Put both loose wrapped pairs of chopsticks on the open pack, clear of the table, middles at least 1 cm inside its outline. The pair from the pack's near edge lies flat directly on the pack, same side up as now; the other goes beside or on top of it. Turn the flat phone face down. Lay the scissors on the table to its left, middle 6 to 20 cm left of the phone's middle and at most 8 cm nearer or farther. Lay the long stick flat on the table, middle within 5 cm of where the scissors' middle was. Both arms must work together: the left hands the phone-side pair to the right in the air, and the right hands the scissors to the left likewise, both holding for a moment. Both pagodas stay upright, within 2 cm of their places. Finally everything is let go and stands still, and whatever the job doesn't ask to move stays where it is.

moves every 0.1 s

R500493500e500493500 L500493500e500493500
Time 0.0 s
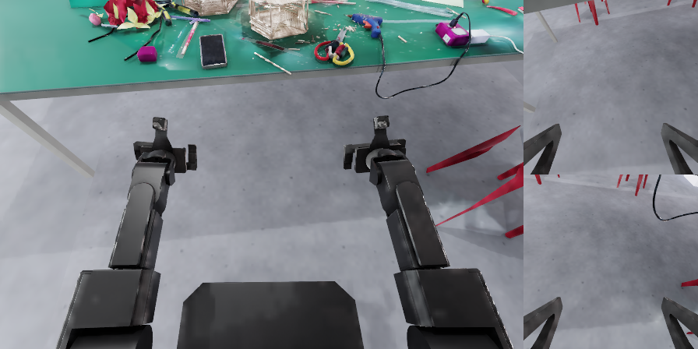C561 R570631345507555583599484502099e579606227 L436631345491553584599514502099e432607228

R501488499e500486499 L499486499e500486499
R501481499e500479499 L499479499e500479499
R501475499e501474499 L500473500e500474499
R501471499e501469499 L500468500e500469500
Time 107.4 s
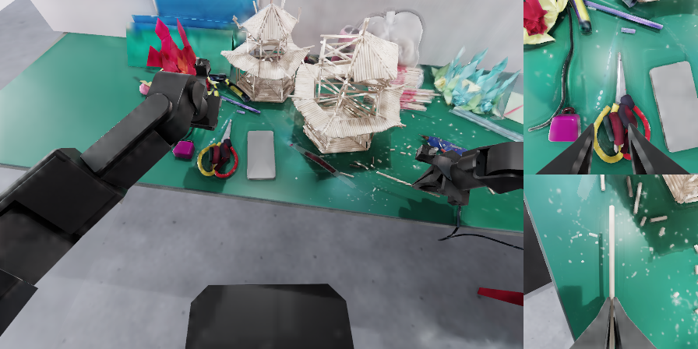C560 R595627314471592524543490590003e642547243 L468610350509591541598499480033e412577275

R515513511501497500497 L499493502
R500515507501497500497 L499495502e493489506
R490515508502498501497 L498496502e492487507
R484514506503497502497 L496498501
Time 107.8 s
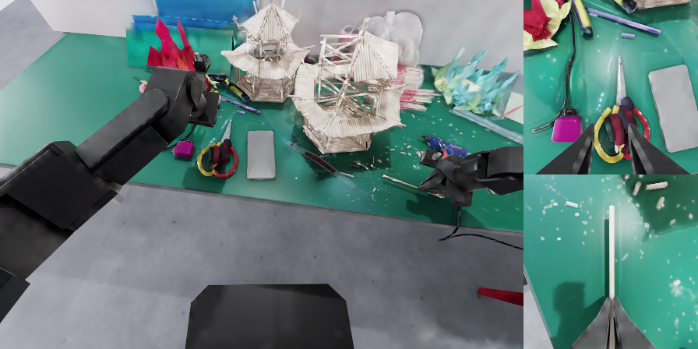C560 R601633315472593523542490590003e641548245 L468608351509590543598500480033e410574276

R486513505502498502497 L499502499
R488508504 L501502498
R488503504501498502497 Le497494503
R487499503502497502497 L501502499e497494503
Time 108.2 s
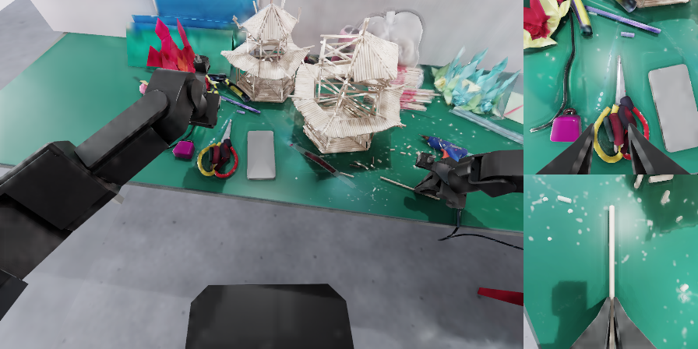C560 R601636316472593524543490590003e640550246 L468608350509590542598500480033e410574277

R487498503502497502497
R486498503502497502497 L499497502
R486498503502497502497
R487498503502498501521
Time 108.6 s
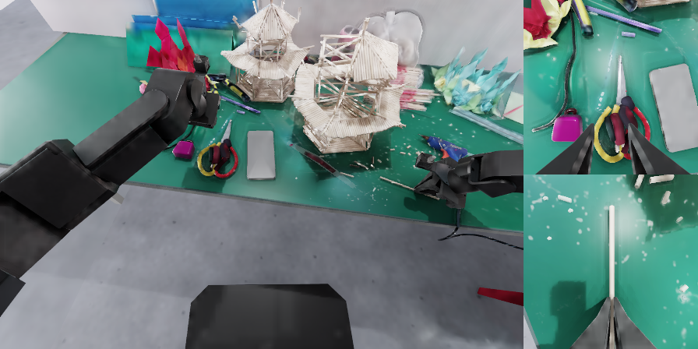C560 R601636316472593524542489590005e640551246 L468608351509590543598500480033e409573277

R488498503501498502521
R491499501501498502516
R498499501
hold
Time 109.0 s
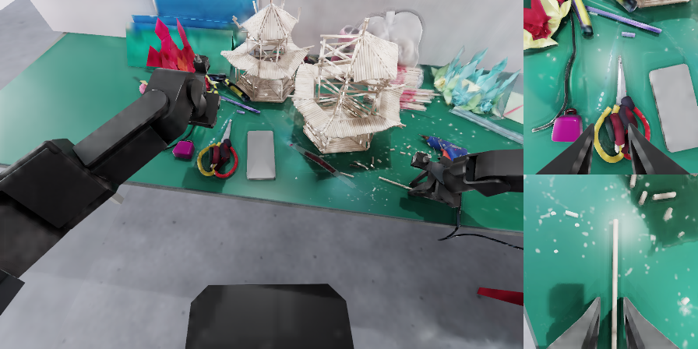C560 R598636316470592525540489591022e640551246 L468608351509590543598500480033e409573277

hold
hold
R502492499
R502483499
R505468493
